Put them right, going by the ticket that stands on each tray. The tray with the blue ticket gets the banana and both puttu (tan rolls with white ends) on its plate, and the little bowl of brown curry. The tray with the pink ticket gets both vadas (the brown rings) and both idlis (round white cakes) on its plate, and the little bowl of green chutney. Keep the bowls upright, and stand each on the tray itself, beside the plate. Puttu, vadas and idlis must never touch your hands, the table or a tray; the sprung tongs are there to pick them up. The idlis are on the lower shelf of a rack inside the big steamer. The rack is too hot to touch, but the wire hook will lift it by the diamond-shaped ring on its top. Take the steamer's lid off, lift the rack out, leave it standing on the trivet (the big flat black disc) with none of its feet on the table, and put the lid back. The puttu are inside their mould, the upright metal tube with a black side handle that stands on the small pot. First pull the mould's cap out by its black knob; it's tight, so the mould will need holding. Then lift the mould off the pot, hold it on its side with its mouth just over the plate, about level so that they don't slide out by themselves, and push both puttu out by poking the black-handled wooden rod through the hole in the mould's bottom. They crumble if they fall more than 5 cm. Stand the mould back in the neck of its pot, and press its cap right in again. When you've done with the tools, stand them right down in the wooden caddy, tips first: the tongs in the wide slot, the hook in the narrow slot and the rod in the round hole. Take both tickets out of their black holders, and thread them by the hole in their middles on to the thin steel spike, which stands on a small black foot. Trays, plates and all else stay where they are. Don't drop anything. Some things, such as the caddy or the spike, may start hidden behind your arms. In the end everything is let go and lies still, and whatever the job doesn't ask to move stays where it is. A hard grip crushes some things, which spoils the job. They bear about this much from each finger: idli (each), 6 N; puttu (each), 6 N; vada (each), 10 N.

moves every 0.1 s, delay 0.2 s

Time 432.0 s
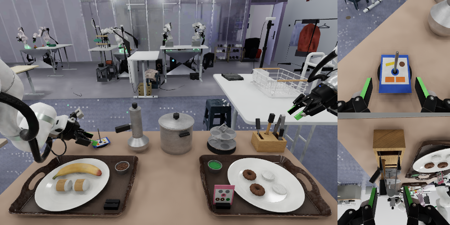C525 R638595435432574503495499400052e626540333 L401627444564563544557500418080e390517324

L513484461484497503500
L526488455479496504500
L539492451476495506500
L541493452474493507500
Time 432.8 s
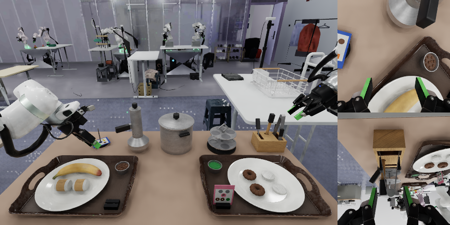C525 R638595435432574503495499400052e626540333 L424617410550586508571465438080e393506301

L550494460477491513500
L550495462478491514500
L552496464479491516500
L552497467479490516500
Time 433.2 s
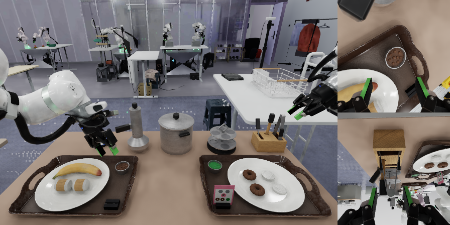C525 R638595435432574503495499400052e626540333 L445615392534592483584462462080e397506299

L552497470480490517500
L553496471480491518500
L555496473482492519500
L556497475484493519500
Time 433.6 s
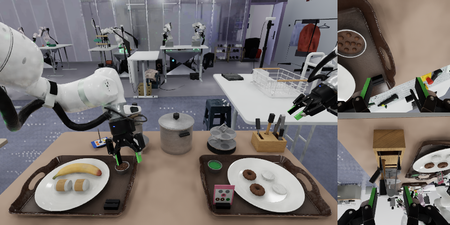C525 R638595435432574503495499400052e626540333 L468614378516590459596476485080e406510307

L558497478488494516500
L559496480490496512500
L561496483494498507504
L562497485497499504500
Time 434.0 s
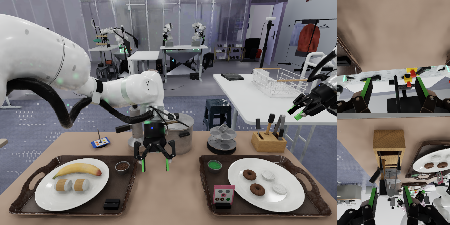C525 R638595435432574503495499400052e626540333 L492614367501582443600497496080e419519318

L563498489
L563498491
L559499497
L555499501
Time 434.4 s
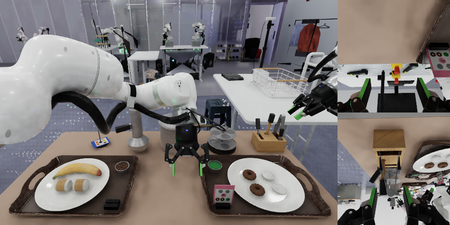C525 R638595435432574503495499400052e626540333 L519613361499581442600500497084e432531325

L544498505
L536498506
L522499505
L514499504
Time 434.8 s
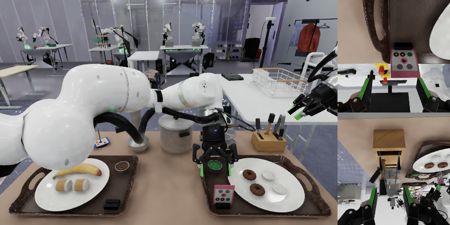C525 R638595435432574503495499400052e626540333 L539613362499581441600499498084e444549330

L505499502
hold
L499499498
L499499498
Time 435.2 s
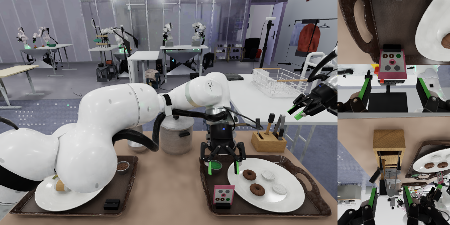C525 R638595435432574503495499400052e626540333 L542613363499581441600500498084e449561332

hold
hold
hold
hold
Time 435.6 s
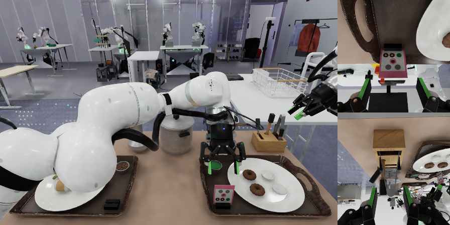C525 R638595435432574503495499400052e626540333 L542613363498581441600500497084e449559331

hold
L499504497
L499508494
L499513489500499500500
L499513488
L498513488
L498508493
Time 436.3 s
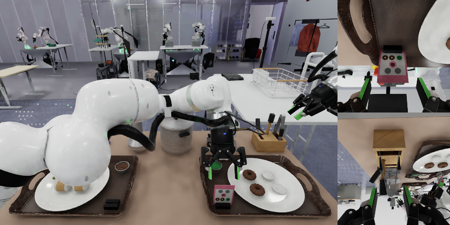C525 R638595435432574503495499400052e626540333 L542617359498581441600501498084e447553330

L499506495
L500505496
L500506495
L500505495
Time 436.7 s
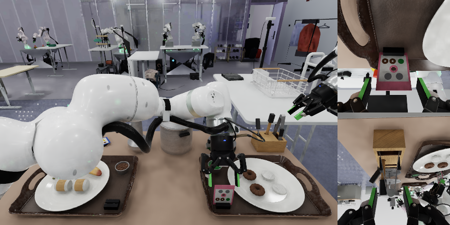C525 R638595435432574503495499400052e626540333 L542621356498581441600501498084e446549328

L499505495
L499503496
L500502497
L500501498
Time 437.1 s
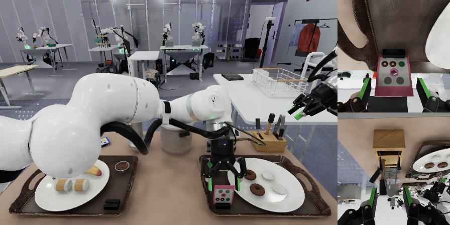C525 R638595435432574503495499400052e626540333 L542623355498581441600501498084e445547328

L500502498499499500460
L500501498499499500460
L500500499499500500460
L500499500500500500460
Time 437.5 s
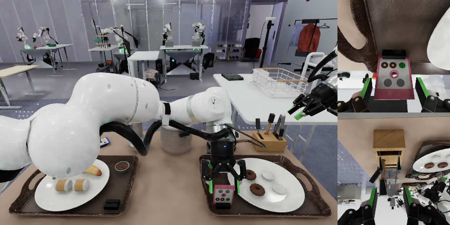C525 R638595435432574503495499400052e626540333 L542624354499581441600501499071e445547327

L500499500500500500460
L500500500500500500460
L500495500500500500460
L500490500
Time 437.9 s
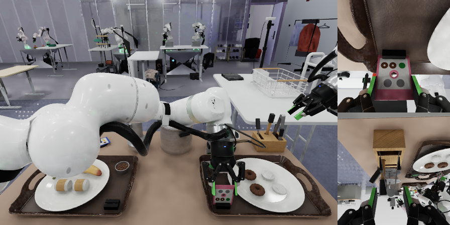C525 R638595435432574503495499400052e626540333 L542624354499581441600501499064e445546327

L494477503501501498490
L489468505502501497490
L472461512505502492490
L461462517508504489490
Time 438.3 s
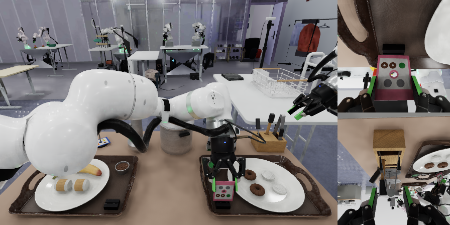C525 R638595435432574503495499400052e626540333 L540616355500582443600498498064e441540325

L448466522510505486490
L445468523511506485490
L444474525512505486490
L444477525512505487490
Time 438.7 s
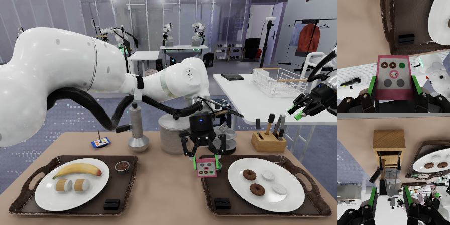C525 R638595435432574503495499400052e626540333 L522600365512588454597480489064e425522317

L445481524512506487490
L445484524512506488490
L444487525513506489490
L444488525513506489490
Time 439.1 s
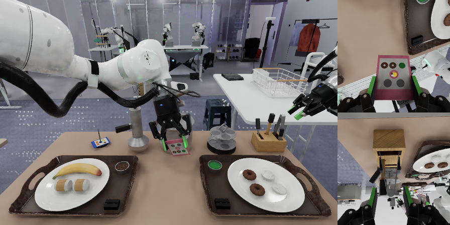C525 R638595435432574503495499400052e626540333 L498591377526592469591466476064e409509304

L444492526513506489490
L443494527514506490490
L443496527514505491490
L443497526515505491490
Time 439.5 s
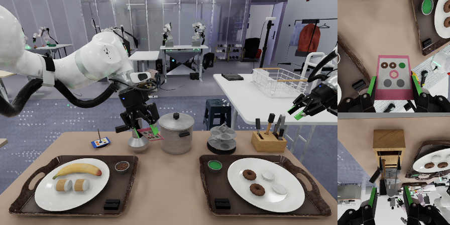C525 R638595435432574503495499400052e626540333 L474586389537592485582460460064e399505293

L442501527515506491490
L443503527515506492490
L445505527515506492490
L445506527516505493490
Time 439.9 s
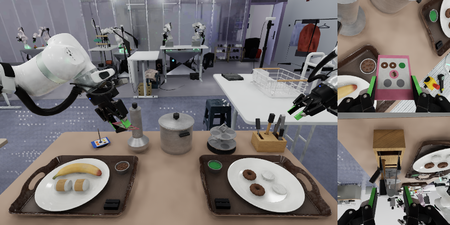C525 R638595435432574503495499400052e626540333 L449585401548588501574461445064e393503287

L443510527517505493490
L443511527517505494490
L443515529518505494490
L443518531519505494490
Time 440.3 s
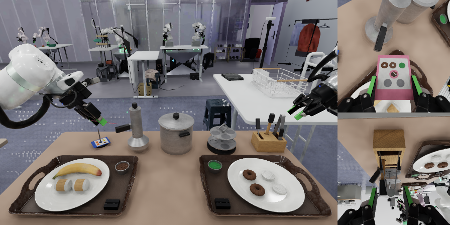C525 R638595435432574503495499400052e626540333 L425588413556581518566470431064e389504288

L444523530519504495490
L445524529519504495490
L451524527518504496490
L455525525517503496490
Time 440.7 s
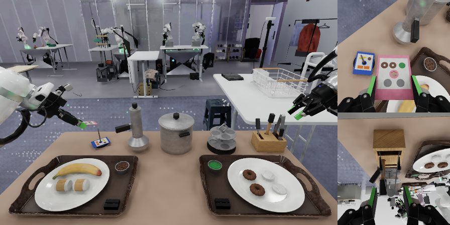C525 R638595435432574503495499400052e626540333 L401597425563569535559486421064e388505297

L470518518512502498490
L482511512508501499490
L494502505504501499490
L498500502
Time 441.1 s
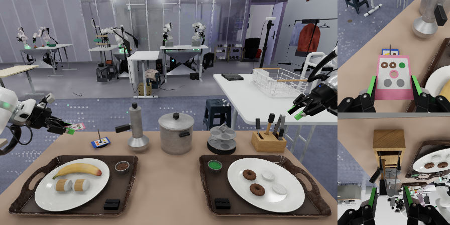C525 R638595435432574503495499400052e626540333 L387606433566560544556499417064e387509309

hold
hold
hold
hold
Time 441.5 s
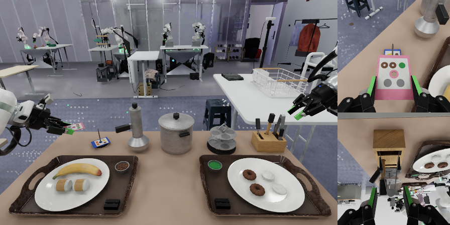C525 R638595435432574503495499400052e626540333 L386606433567559545556500417064e387509310

hold
L506501505
L513502509
L523504516500499499490
L527505520
L523504518501499499490
L522505517
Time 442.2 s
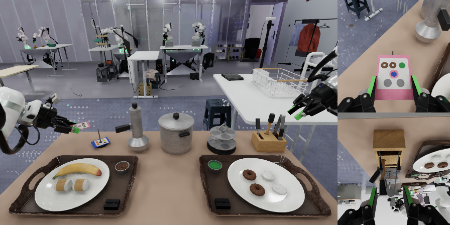C525 R638595435432574503495499400052e626540333 L395607438568558546556499417064e389510313

L523505516501499499490
L521505515
L516508513
L510508509
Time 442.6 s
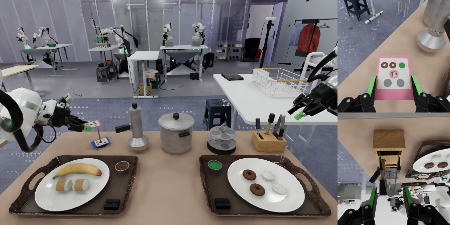C525 R638595435432574503495499400052e626540333 L405609445568557547557500418064e391512317

L508506507
L505508505
L502509502
L501509501
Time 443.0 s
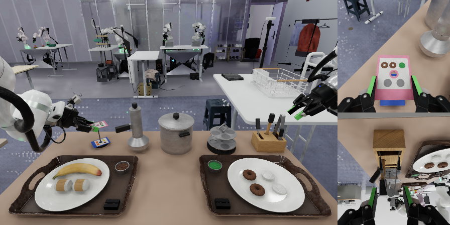C525 R638595435432574503495499400052e626540333 L408612448568557547557499418064e393514321

L501507501
L499505501
L499507501
L500507501
